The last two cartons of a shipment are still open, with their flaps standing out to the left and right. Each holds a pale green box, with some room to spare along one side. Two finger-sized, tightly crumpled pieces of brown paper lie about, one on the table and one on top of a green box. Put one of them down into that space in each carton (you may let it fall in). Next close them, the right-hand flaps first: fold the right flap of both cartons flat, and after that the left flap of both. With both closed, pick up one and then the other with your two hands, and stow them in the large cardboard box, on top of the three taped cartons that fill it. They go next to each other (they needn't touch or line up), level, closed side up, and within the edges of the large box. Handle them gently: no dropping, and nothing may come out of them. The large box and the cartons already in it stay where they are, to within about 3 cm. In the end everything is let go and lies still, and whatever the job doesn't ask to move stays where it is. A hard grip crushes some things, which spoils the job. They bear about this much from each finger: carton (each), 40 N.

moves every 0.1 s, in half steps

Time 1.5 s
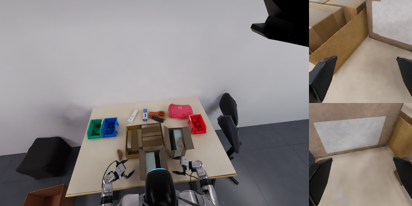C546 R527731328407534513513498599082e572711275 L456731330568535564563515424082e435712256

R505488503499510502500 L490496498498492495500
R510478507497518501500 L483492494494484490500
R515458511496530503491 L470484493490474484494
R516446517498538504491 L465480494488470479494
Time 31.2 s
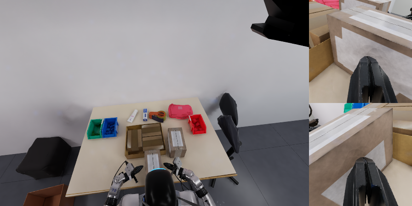C546 R511723328414520547551529581000e570713267 L478723325580520557560488421000e436712255

R473494492504490502500 L528496498503504499500
R475494488502492505500 L525492494502506496500
R480490491502492505500 L520490494502506496500
R484486492503494504500 L516490494502506496500
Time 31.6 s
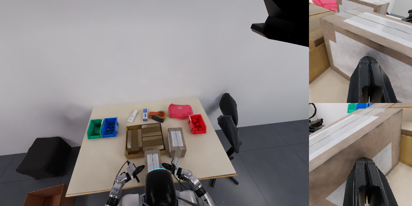C546 R509723328413519545549529582000e569714268 L480722325580519557560489420000e436713255

R488474488503490504500 L518478491502506496500
R490462484502488505500 L519464487503508495500
R492436479504486506500 L522440482503508493500
R494420475506486507500 L524422478503508493500
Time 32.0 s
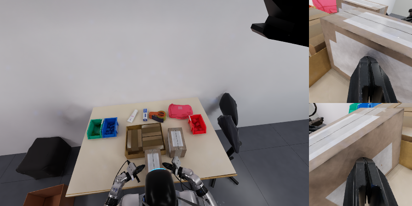C546 R509717327412520544548528583000e571712269 L481717324579519558560490421000e435711256

R493404477506486507500 L521406479503508493500
R492396480503486508500 L518400482503508495500
R488406488503486508500 L513408486503508495500
R485422489501488507500 L510424489501508494500
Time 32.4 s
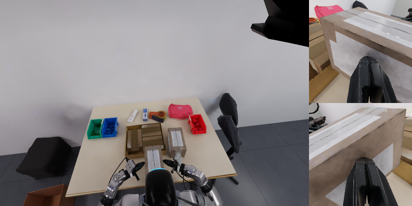C546 R510703326411518541545526586000e575706275 L482702324579518558560492421000e430706259

R485452489499490506500e513474524 L510454489499508493500e481472513
R488474488499490506500e506484510 L512476488499508493500e489482504
R489486486498492508500 L514486489501508494500
R490486489500492509500 L513486491502508492500
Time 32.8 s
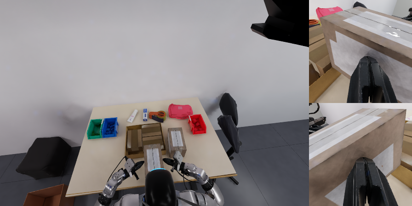C546 R509699327411518541544526586000e577703277 L481699324579519559561491421000e428703260

R491488487501492507500 L514488489501510494500
R491488487502492505500 L514488489503510495500
R490488489502492505500 L514488489503510495500
R490488489502492505500 L514488489503510495500
R490488489502492505500 L514488489503510495500
R490488489502490505500 L512488488503510495500
R489488486502490505500 L512488488503510495500
R490488489502492505500 L514488489503510495500
R490490489502492505500 L514490489501510494500
R490490489502492505500 L514490489501510494500
R481478498502492505500 L504478500503506495500
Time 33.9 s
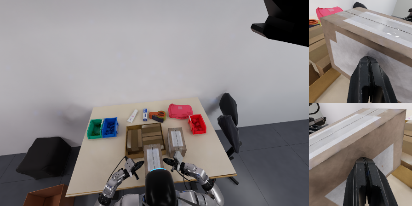C546 R509699327411518541545526586000e577703279 L481699324579519559561491421000e428703261

R474466508502492505500 L498466510503504495500
R458462527501492507500 L482462529503502495500
R446470539498492508500 L473468543501500494500
R452480530497492507500 L477478534499502493500
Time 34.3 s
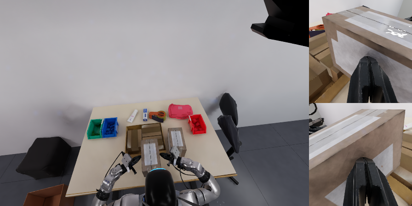C546 R504694334411517542545524586000e575701289 L476694331575517563565492425000e426700265

R451490532495494506500 L477486535497502492500
R446494539497496507500 L473490543499500493500
R446492539499496506500 L474488545503500495500
R445494540500496504500 L474490545503500495500
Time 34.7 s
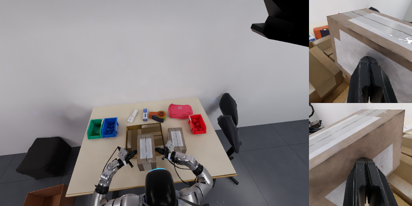C546 R497694343412517544547526584000e568702299 L469694340572517568570490429000e425699270

R439490544500496504500 L472490549504500497500
R443488541502496505500 L474488545504500495500
R440490542503498504500 L476490546503500495500
R438486546503498504500 L474488550503500495500
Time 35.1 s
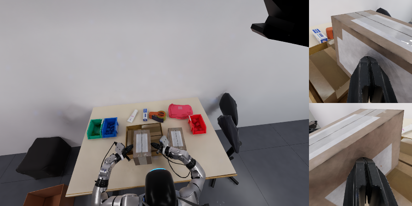C546 R490695353414518547551526582000e560702307 L461695351566518573575490434000e425698276

R440482542505498504500 L477484544504500495500
R438482541504498506500 L478486545504502495500
R435482544504498506500 L476486551504500495500
R438478541506498505500 L479484548507500494500
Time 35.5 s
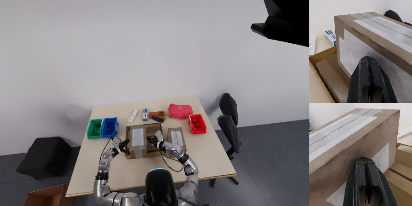C546 R482696363417519552555527579000e551700313 L454694361561518577579490439000e427696284

R436480541506498505500 L479490550505500494500
R432480545506498505500 L476492555504500495500
R443478531506496505500 L487488540506502496500
R448486522507496503500 L491496533506502496500
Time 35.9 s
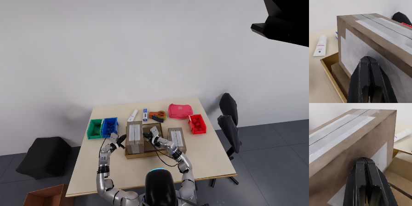C546 R476698372419519556559527576000e542698317 L447696369557518580582489444000e429695291

R446490521507496503500 L494502535506504496500
R449492518506496505500 L495504533506504496500
R457498506506494505500 L504510520505506498500
R466496493507492503500 L513512506505508498500
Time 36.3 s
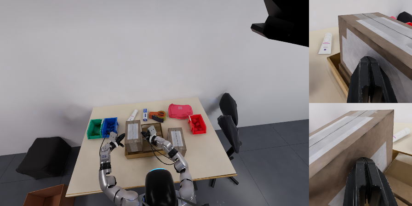C546 R472701377421518558561527574000e537697318 L444700374554517582584489447000e431696294

R470498488508492502500 L519508502505508498500
R473498483504490500500 L522504500502510496500
R473498483502490501500 L521506499500508496500
R484498488501494498500 L512506499496504498500
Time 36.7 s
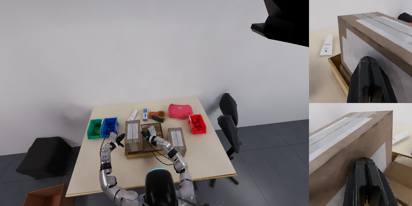C546 R472701378421516559561526575000e537698317 L443701375554515582584491446000e432696295

R494500495502498496500 L500504500497502501500
R505498498 L487504498497498501500
R513492502504500497500 L476500500497496501500
R512488503 L477492502
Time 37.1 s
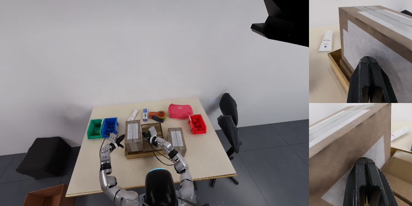C546 R474704377421519559562526574000e538699317 L442704374554518582584489447000e432696295

R510476502 L475480501
R512466503 L479468501504498502500
R506458501 L484460501
R498450499 L492458503
